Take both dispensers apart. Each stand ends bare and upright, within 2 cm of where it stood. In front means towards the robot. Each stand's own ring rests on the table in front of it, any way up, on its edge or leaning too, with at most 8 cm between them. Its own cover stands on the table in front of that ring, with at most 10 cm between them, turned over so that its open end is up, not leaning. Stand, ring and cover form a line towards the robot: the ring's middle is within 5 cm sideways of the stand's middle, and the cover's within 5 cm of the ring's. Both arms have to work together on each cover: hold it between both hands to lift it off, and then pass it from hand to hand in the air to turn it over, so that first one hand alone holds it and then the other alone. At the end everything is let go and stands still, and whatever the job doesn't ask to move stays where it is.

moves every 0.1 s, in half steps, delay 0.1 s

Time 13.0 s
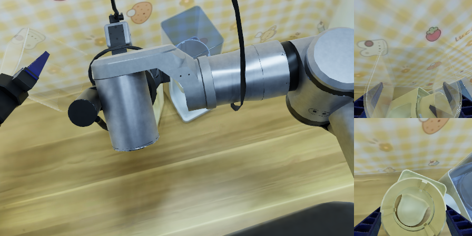C569 R473658337488578562598499520082e544591297 L429637333528528592574433498094e422645213

R498494499
hold
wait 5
R507502475 L504504499500500492490
R515504448 L509506496499502483490
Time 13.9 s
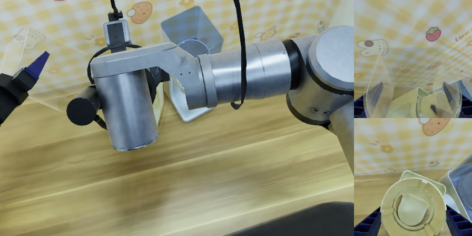C569 R473657336488577562598500520082e544590297 L429636333528527592573432498094e423645213

R517508434 L510510495499502477490
R522510431 L510508493499502477490
R522512431 L510510493499502477490
R513510456 L506508495498500485490
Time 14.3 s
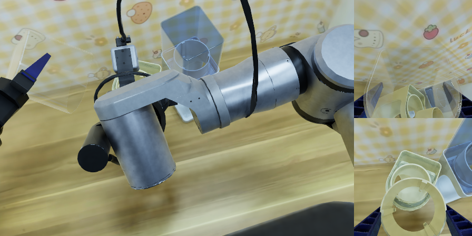C569 R477658323488577562598500519082e546590298 L431637331534523591562421497094e425647213

R513510456 L506510495498500485490
R519512441500498500490 L510506495498502479490
R521516429e490488497 L512510495497502476490
R512512460e490476497 L507508498498500485490
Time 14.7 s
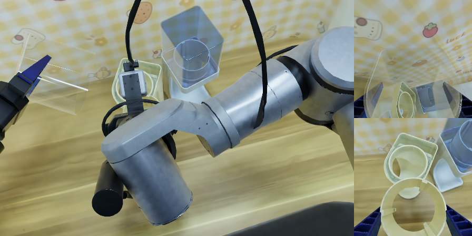C569 R480660312487578562598501520082e546591298 L433638330537519591550413497094e427648212

R506532481 L507508496498500485490
R507558483 L510506495500502479490
R508566479 L510508495499502481490
R504566487 L508510494497502482490
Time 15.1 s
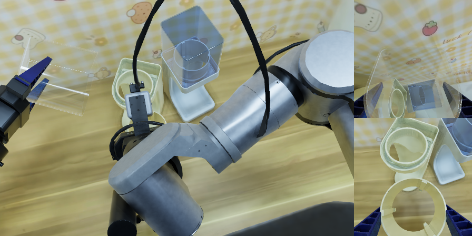C569 R482667307487577562598500521082e544592297 L435639329540514591539408497094e429650211

R502572494500498500490e487524494 L510508495497502480490
R503578497e488528492 L510508495499502481490
R504548501 L507506496500502487490
R505552497 L506508495498500487490
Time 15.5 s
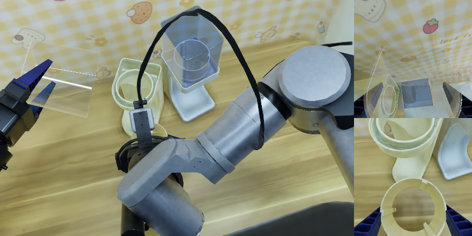C569 R482680306486577562598500522082e542598296 L436640328543509590526404497094e432651211

R501564498 L510506495499502483490
R506578493 L512508495499502481490
R503550497 L507508498499502489490
R503552497 L507508496498502487490e495500490
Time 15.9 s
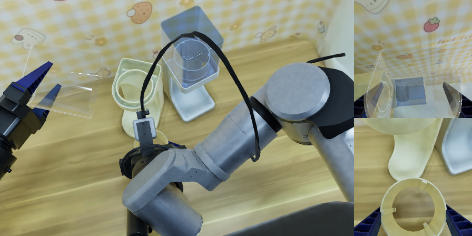C569 R482692305486577562598500522082e541605294 L438641328544505590516401497094e434653210

R498564499500498500490 L508504494499502483490e498500487
R506578495e508566479 L510512495497502482490
R504564499e512564481 L511508497498502485490
R506556495 L509506498499500489490
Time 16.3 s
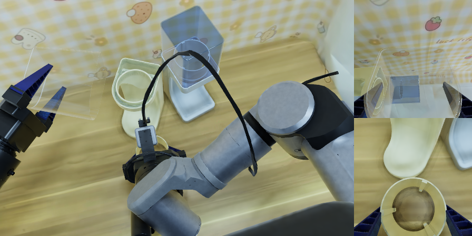C569 R482706305486577562597500523082e541614291 L439641327545500589503400498094e434653209

R499538498 L505504497500500494490
R503528497 L502502499499500496490e490498491
R501514498500500500523e509524490 Le484496491
R501506498500500500523e512522493 L504506499
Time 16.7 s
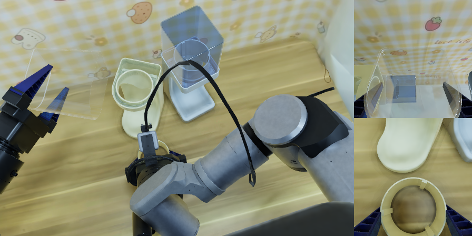C569 R482711305486577562597500523084e541619289 L439641326545498589500400498094e435653208

R502486494500502500517 L506504500
R502470494
R500468492
R499482496
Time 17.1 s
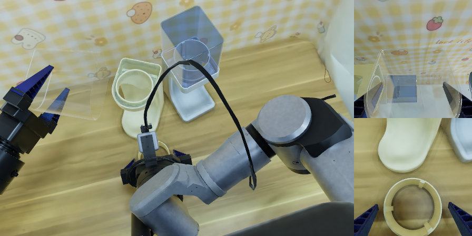C569 R483707304486577562598500522103e543620289 L440642326545499589500400499094e434653207

R499488496
R502486494e510502503 Le487496494
R501484496e510502503 Le487494494
R499488496
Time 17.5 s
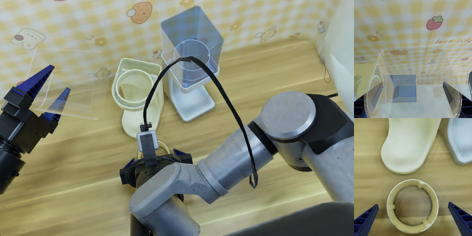C569 R483704303486577562598500522103e543619290 L440642326545499589500400499094e433653207

R499488496
R501488496
R501488496
R501492498
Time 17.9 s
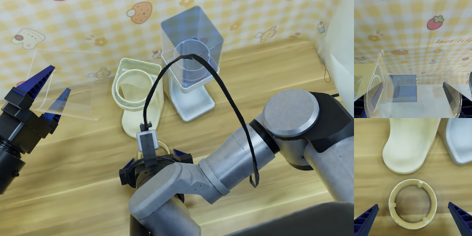C569 R483701303486577562598500522103e544619290 L440642326545499589500400499094e432652207

hold
hold
hold
hold
R498478501498502508460 L504504495500502492490
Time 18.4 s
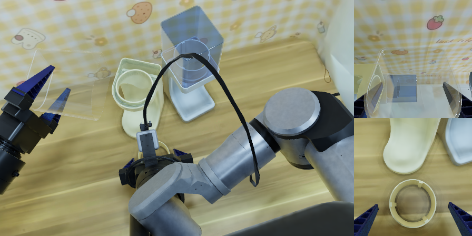C569 R483701303486577562598500522103e544618291 L440642326545499589500400499094e433653206

R493456504495504517460 L509506492499504483490
R490438507495506524460 L511514491496504478490
R488430507495506526466 L512512489499504477490
R488438505495506524479 L510512488498504479490
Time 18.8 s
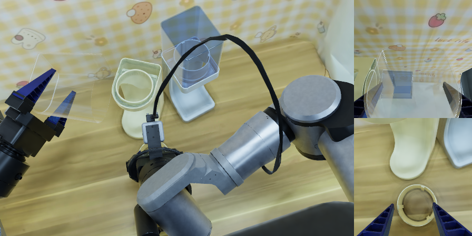C569 R482691304479577560598513518051e550614294 L442643325547494588488401499094e435653206

R488438505495506524492 L509512490498504479490
R488434505497506526500 L512512489497506474490e504502493
R490438507497506524500 L511514491498504479490e500502492
R488440505495504524500 L509516490497504480490
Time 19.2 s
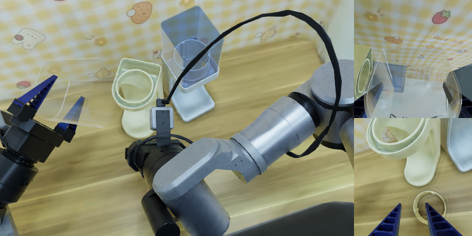C569 R480678305469574560595530512037e558610297 L444645322549486586471404501094e437655206

R488432505495506526500 L511512491499504477490
R491440504495506524500 L511512491498504479490
R491440502495504524500e533500501 L509508492498502479490
R491434502495506526500e534502499 L506504493499502475490
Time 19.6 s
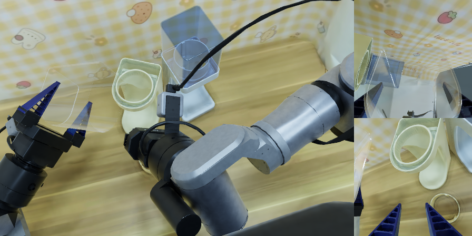C569 R478665307459570559588546507037e564606299 L446647321548480585457410503094e440656205

R491438504495506524500 L506506493500502477490e502502494
R493442504496506522500 L506506495500502479490e498500493
R493448502496506520500 L507510496499502483490
R494454500497504518500 L507506496501502484490
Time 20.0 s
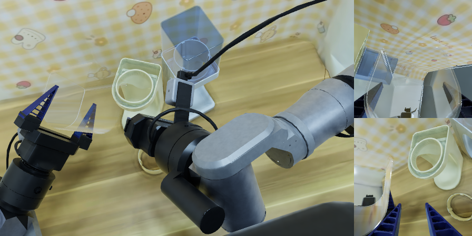C569 R476650308450563559579562501037e570605299 L447648320545471585442419503094e441656204

R496464501496502513500 L506504495500502485490
R498476501498502508500 L501502496500500492490e493498494
R496480499498502508500e505510497 L503500497500500494490e488498490
R496482499498502508500e507510498 L505506497498502493490
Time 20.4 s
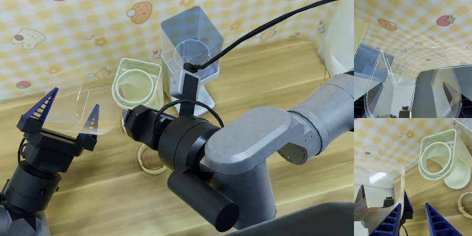C569 R475645308446561559574567499037e573604299 L448648319543468584436423503094e443657204

R498486499498502508500 L505502497500502494490
R498486501 L502502499500500494490
R498486501499500504500
R498486501500500506500 L502500499502502494490e488496497
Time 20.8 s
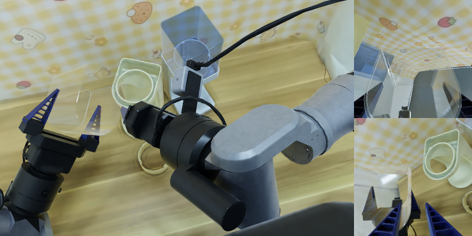C569 R475641308444559559571570497037e574605299 L448648319542466584433426503094e442656204

R498488499500502506500 L502500499502502494490e485496495
R498492499 L506506500
R498496499 L504502501
hold
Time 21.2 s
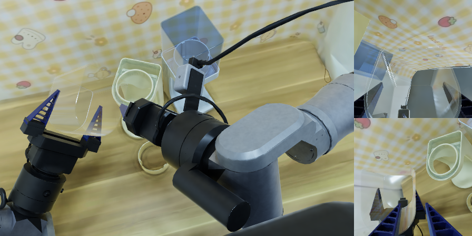C569 R475639308443557559569572496037e574605299 L449648318541465584431427503094e441656203

hold
hold
hold
R491508508
R482516518
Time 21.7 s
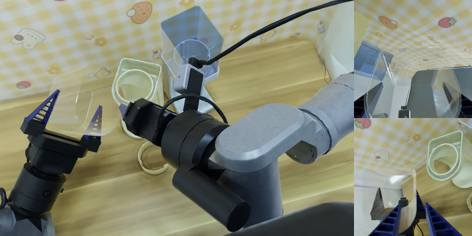C569 R474639309443557559569572497037e574605299 L449649319541465584431427503094e441656203

R474532532
R465540540499500498500
R473536534
R479526527 Le486496492
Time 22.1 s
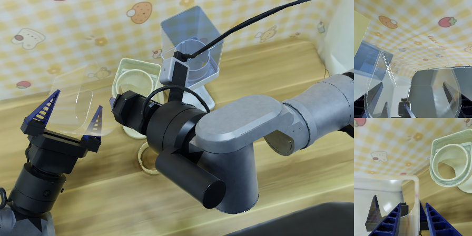C569 R468645315443558559569572497037e572607298 L449649319541465584431427503094e440656203

R490516514498502499464 Le484496491
R498508506498502499464e497512497 L502504499
R500504500500500500479
L502504499
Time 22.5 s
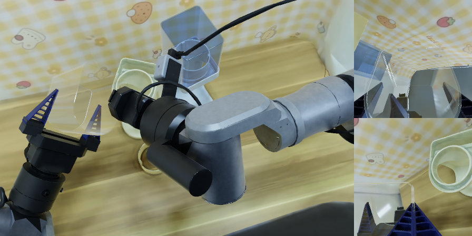C569 R467648317444559559570571495002e570609298 L448648319541464584431428503094e439655203

L504502499498500499514
L504504499498500499511
R504494499 L486518498500500500508
R511488497 L469534499e480490519
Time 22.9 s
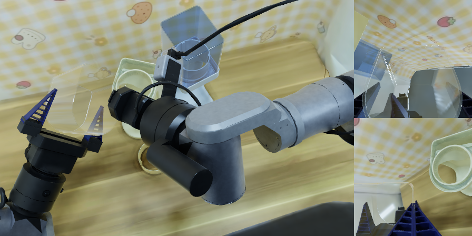C569 R466647317444558559570572496002e571609298 L448648318541464584431428503102e438655203

R522488490499498496499 L457544504497500503500e470484533
R527492481500494494499 L460548507496504507500
R525508464502488486499 L482526513495506511500
R525530449500484479499 L501506519494510515500
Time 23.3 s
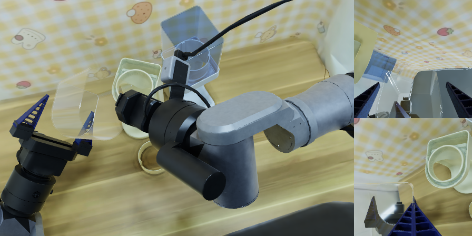C569 R471647314445561557573569498002e573608298 L441656319544466583433425505103e433652210

R517530455499484481499 L512498516496510513500
R519530458501484482499e497510497 L512496516498510514500
R523536450502482480499e492514498 L516498517495510517500
R518534451499484483499 L514496517495510515500
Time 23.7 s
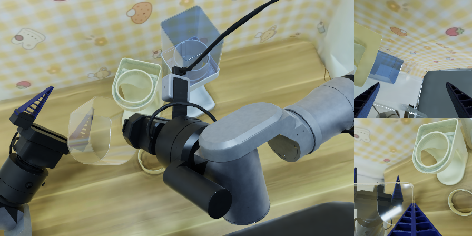C569 R476654303448569550583556509002e572608298 L443655323554475580444418512103e428649214

R520534454499484481499 L516496517495510515500
R522538448500482477499 L516496517495510517500
R518534451499484481499 L512496516497510516500
R524538461500484479499 L513496514495510515500
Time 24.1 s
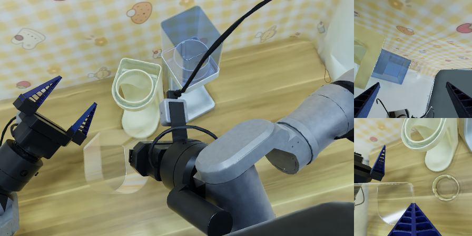C569 R480661293453576544588544518002e569608298 L446653326562483576454413518103e424645218

R533546464502482473499 L513498514492510519500
R526534474501488482499 L509496511495508515500
R528536483502488480499 L510498509497508516500
R538548484502484473499 L510502509494510521500
